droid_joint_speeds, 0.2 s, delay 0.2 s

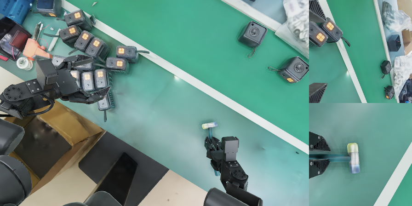R joints -5 -31 31 -129 15 87 45, 358 -155 36, 24 27 -93, 74 -67 0, 16. L joints 56 7 46 -161 24 49 -35, 263 329 221, 78 -22 -59, -26 -97 2, 108. Camera 296 127 749, 1 2 -100, 69 -72 -1

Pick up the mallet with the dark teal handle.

[0.08, 0.17, -0.03, 0.10, 0.36, -0.03, 0.17, 1.00, 0.00, 0.00, 0.00, 0.00, 0.00, 0.00, 0.00, 0.00]
